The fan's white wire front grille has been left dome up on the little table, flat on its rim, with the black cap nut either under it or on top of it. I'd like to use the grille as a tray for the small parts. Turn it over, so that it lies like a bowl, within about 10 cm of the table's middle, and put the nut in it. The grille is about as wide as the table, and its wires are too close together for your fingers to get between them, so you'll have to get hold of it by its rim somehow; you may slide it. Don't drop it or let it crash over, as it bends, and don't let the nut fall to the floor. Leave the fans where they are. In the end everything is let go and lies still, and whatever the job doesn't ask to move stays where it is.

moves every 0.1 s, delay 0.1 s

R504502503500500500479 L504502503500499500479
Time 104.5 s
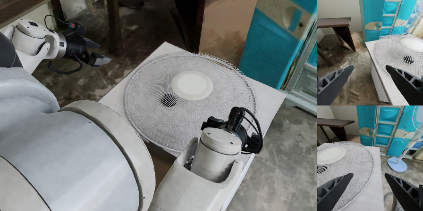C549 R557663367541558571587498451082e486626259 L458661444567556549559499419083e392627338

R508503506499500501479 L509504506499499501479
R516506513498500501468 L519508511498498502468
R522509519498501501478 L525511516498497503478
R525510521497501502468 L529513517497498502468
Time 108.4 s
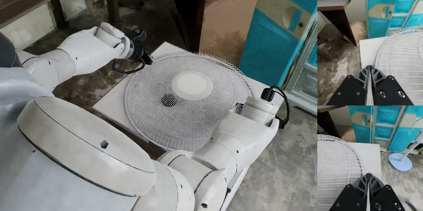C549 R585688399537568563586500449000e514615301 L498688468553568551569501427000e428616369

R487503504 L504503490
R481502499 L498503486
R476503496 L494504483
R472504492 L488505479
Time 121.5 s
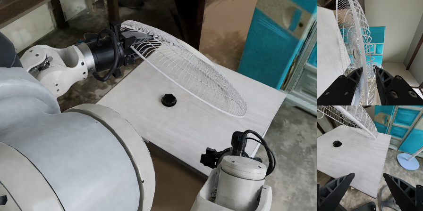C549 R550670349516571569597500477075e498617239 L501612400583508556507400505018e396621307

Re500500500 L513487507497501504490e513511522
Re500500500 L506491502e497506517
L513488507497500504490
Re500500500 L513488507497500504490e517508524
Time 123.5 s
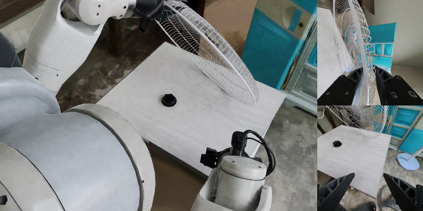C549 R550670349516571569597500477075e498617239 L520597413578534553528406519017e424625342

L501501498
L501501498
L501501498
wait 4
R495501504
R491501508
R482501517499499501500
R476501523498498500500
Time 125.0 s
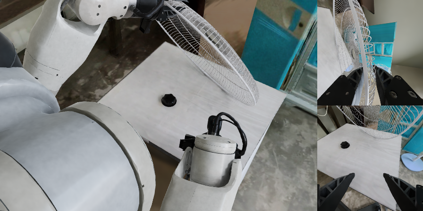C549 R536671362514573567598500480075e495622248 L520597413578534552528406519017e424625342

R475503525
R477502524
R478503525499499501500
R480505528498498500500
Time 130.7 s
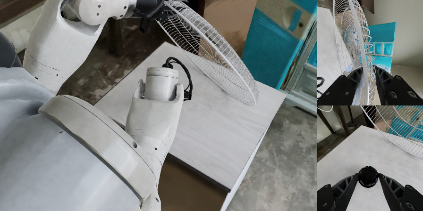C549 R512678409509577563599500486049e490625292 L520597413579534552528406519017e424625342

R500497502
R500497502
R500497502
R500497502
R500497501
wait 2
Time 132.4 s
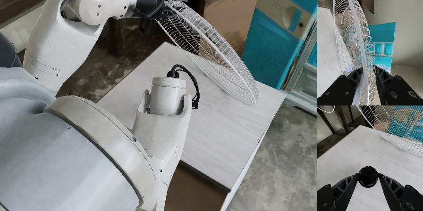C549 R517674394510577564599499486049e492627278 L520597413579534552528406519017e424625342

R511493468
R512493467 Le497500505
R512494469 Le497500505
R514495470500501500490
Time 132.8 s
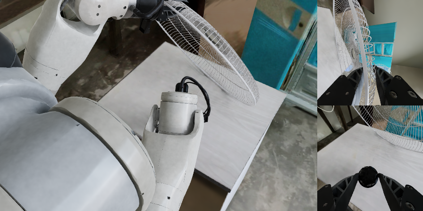C549 R521671381509577564599499486049e494626266 L520597413579534552528406519017e424626343

R518496469501502500490
R518497472
R521499474501502500490 L500498500500501501490
R524499475502503500490 L500495500501502501490
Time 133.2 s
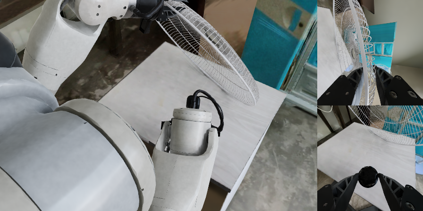C549 R528670370510576565599500484049e496624255 L520597412579534551529406519017e423626344

R525500475502503499490 L499493501501502500490
R524500475502502500490 L498491501503504501490
R526500475502503500490 L498488500504507501490
R527500476502503499490 L498487501504507501490
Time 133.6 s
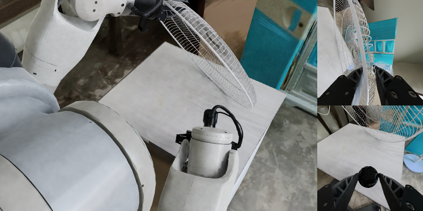C549 R539670360513573567598500481049e497621247 L520597411581536546533407515017e423625347

R526501476502503500490 L498486501506510501490
R527502474502503500490 L497486500508514502490
R518502482 L497489503506509501490
R511502488 L497490503506509501490
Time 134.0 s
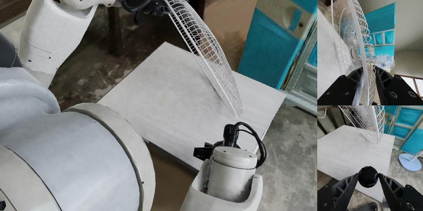C549 R548670351516572568597500478049e498618241 L520594410587536534538407503016e421624354

R509501491501501500490 L497491499508514503490
R508501493 L496491500509516503490
R503502497 L496491500509516503490
L495491500509515503490e483488535
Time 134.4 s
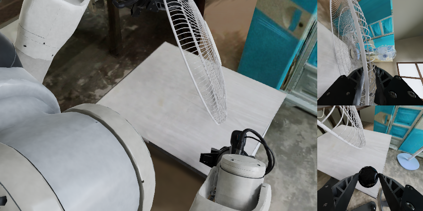C549 R550670349516571569597500477049e498617239 L519593407591539516541410483016e418621363

L495491500509515503490e480485538
L496491499509516503490
L497491499509517503490
L496491499509517503490e481474538
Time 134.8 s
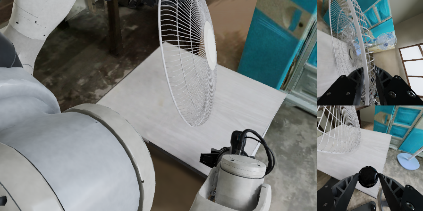C549 R550670349516571569597500477049e498617239 L517592405590544497540416463016e411615377

L496491499509516503490e477470539
L496491499509516503490
L497490498508517503490
L497489498508517502490e491468528
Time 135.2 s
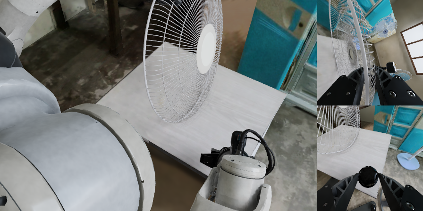C549 R550670349516571569597500477049e498617239 L515592404583552480534424444016e404602391

L497489499509517502490e475448536
L496491499509517502490
L495492500509516502490
L493493501509517503490e481400523
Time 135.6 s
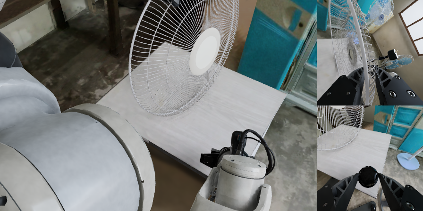C549 R550670349516571569597500477049e499617239 L513592402574558467521432430016e397579402

L492492501510519503490e495400512
Re505497497 L491493504511519503490e506412504
Re505497497 L489492506512520503490e514428499
L490493506512520503490e520447496
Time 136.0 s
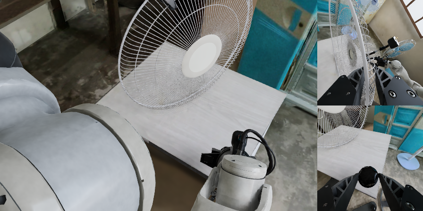C549 R550670349516571569597500477049e499616239 L510592401561566456505442419015e396551407

L493494503510520503490e522467497
L496494501509518502490
L497496499509517501490
L497497500509518501490
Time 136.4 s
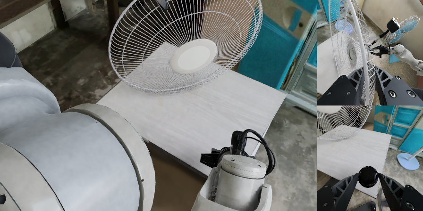C549 R550670349516571569597500477049e500616239 L506594402544576452485453413015e405539405

L497497499508518502490e523475492
L496497500508518502490e523475490
L495498502510518501490
L495500503510517501490
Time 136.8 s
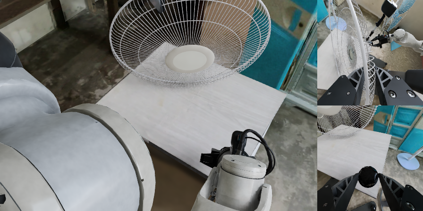C549 R550670349516571569597500477049e500616239 L504596403529583452464463414015e413532403

L494501501509518501490
L494502500509518500490
L494503501510518500490
L493505500511518499490
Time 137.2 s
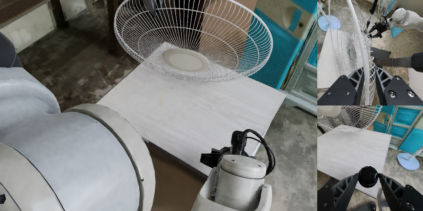C549 R550670349516571569597500477049e500616239 L501599404516590459444474422015e418529401

L493507499510517499490
L492509500510517498490
L491510500511517498490e496489495
L491511499512517497490e493488496
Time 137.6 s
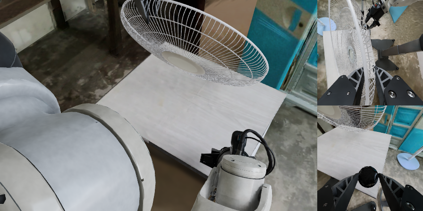C549 R550670349516571569597500477049e500616239 L497605405509595469426486434015e417527401

L491513501513517497490
Re505497497 L491515500512516496490
Re505497497 L491517501512516495490
L492520501512515494490
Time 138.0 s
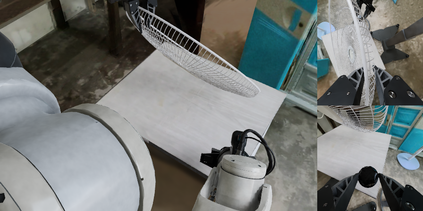C549 R550670349516571569597500477049e501616238 L493613406510598485412501452015e413525400

L492523500513514493490
L491526499512513492490
L491528498511511491490
L495519497507507494490e483513505
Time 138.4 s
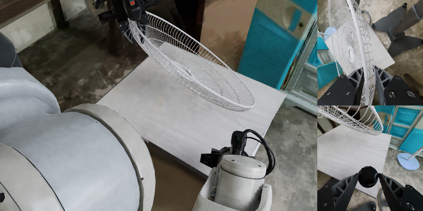C549 R550670349516571569597500477049e501616238 L490625408520598500407519469015e405528402

L495520496504505494490e483517506
L498525498506504489490
L495527498506504490490
L495528494504503491490
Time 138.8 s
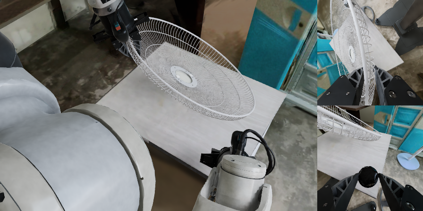C549 R550670349516571569597500477049e501615238 L487636408531595506409532475016e398535404

L498530496503502490490
L497531497503501490490
L498531497503501489490e487529504
L499531497503501489490e488531503
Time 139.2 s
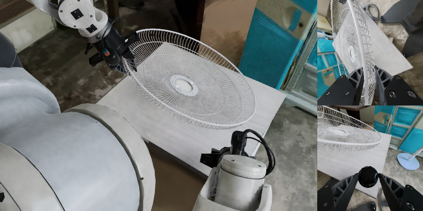C549 R550670349516571569597500477049e501615238 L485651407545589510414546478016e394545406

L500530497503501489490
L502529499503501489490
L501531500503500489490
Re505497498 L502522501503501492490
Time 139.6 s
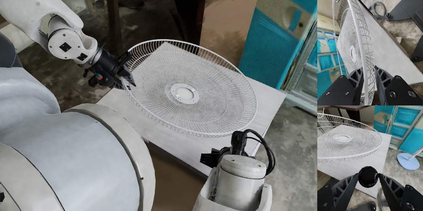C549 R550670349516571569597500477049e501615238 L484665406558580513423560479017e392556407

Re505497497 L503520500503501493490
L507520500503501490490
L504513499502501493490e499519498
L505510500502501494490e499517498
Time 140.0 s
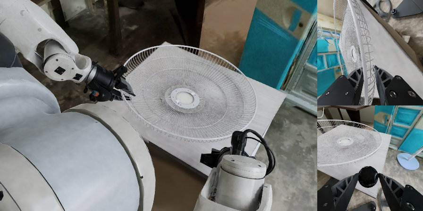C549 R550670349516571568597500477049e502615238 L483674406565574515428567481017e393565406

L507511501502501493490
L506512500502501494490
L506505499501501497490
L505504499501501497490
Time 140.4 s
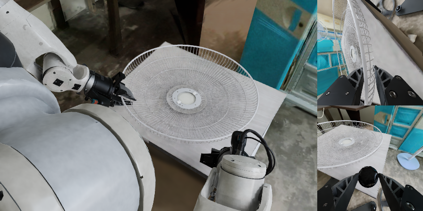C549 R550670349516571569597500477049e502615238 L483679406570569516433572482017e394571405

L506504499502501496490
L506504499501501496490
L507503499501501497490
L506502499501501497490
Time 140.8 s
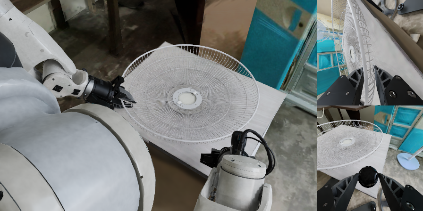C549 R550670349516571569597500477049e502615238 L484682407573566517436575483016e395575405

L506503499501501497490
L506504499501501497490
L505501498
L504498498
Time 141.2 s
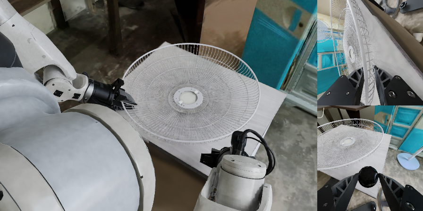C549 R550670349516571569597500477049e503615237 L484684407575564518439577483016e396577404

Re504497498 L505497498
Re504497498 L505497498
L504497498
L504497498
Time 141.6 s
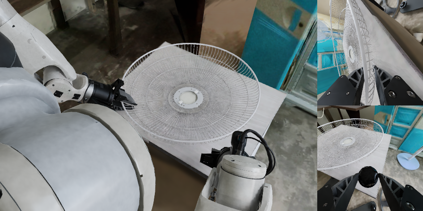C549 R550670349516571568597500477049e503614237 L484684407575564518439577483016e396577404

L504497498
L504498499
L503498499
L502498500
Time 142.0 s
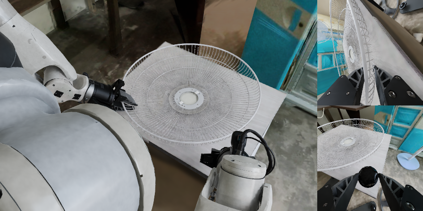C549 R550670349516571569597500477049e503614237 L485684406575564517438577484016e396577404

L502498501
L501498501
L501499501
L501499501
L501499502
hold
L500499501500500500514
L500498500500500500507
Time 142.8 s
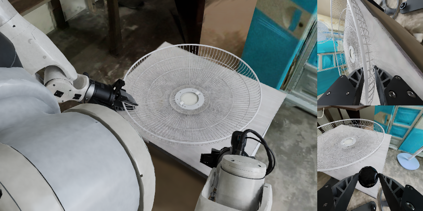C549 R550670349516571569597500477049e503614237 L486683406576563518439578484018e396577404

L498500500500500501526
L494505498499500502520
R498496504 L491503498499500502511
R497493509 L487500497
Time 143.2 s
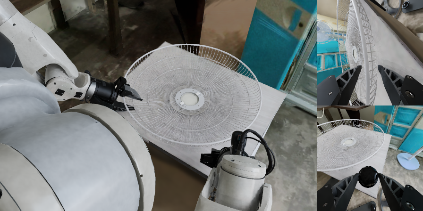C549 R550670349516571568597500477049e504615238 L486681407577562518440579485044e394576405

R495487521 L481495495
R493483529499500500490 L476490493
R491485535499500500490 L473487492499500502515
R491489537499500500490 L474486492499500502515
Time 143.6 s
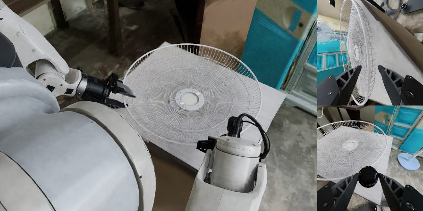C549 R547665359517573567597500476049e505618245 L479676406577562518440579485050e388571404

R492493531498500501490 L478489493499500502508
R493497532498501501490e509507531 L479486494499500501525
R492502535497501501490e508507535 L477481495499499502524
R490503534496500501490 L478481496499499502513
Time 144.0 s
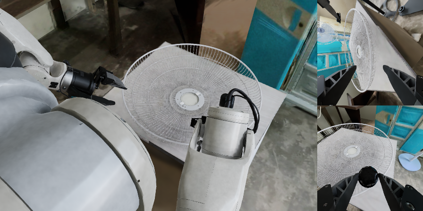C549 R544665372516576563597500475049e509621258 L471667405576562518440578485081e377565401

R491503534496500501490 L483481496e466490482
R491504535496501501490 L483482497e464493479
R494504532496500499490 L485482497
R492505533497500500490 L489488497
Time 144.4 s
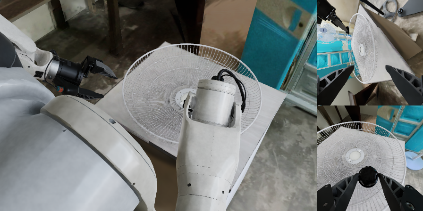C549 R541666386516579559597500474049e515621272 L466658405577562518440579486082e364561394

R491508534497500501490 L491494497
R491507530497500501490 L492496497
R492510529 L493500497
R492514531498500500490 L495504496
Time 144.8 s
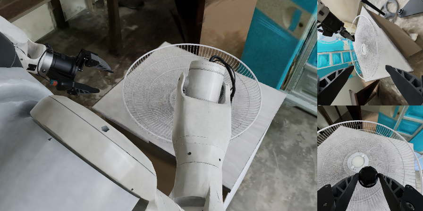C549 R537670398516581556596500473049e517619285 L464654405577561518440579486082e358560390

R492513525e504492527 L496506496
R492514524e505490524 L496506497
R495518524 L496506496
R493516520 L495506496
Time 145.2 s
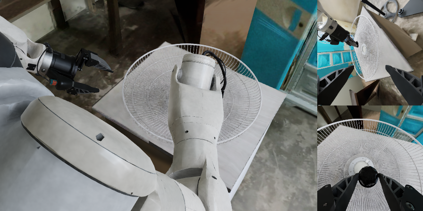C549 R534677409516582555596500473049e516616296 L464654405577562518440579486082e358560390

R495513516 L496504497
R496513515 L498503498
R495512514 L499502499
R498506507
